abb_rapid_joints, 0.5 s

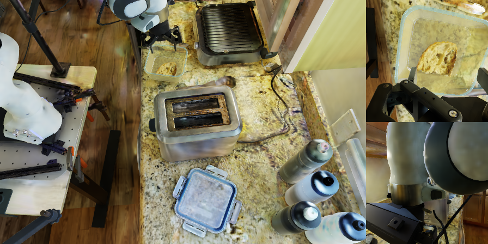R joints 3 4 26 -132 -7 141 119, 476 249 113, 9 0 -100, 99 7 9, 88. Camera 578 -461 883, -2 46 -89, 100 3 -1
MoveAbsJ [2.8,4.1,25.6,-132.3,-6.9,140.6,119.1], vmax, fine, tool0;
g_MoveTo 88.0;

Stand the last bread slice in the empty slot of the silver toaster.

MoveAbsJ [3.5,14.7,23.8,-128.3,-13.8,140.3,132.0], vmax, fine, tool0;
g_MoveTo 87.8;
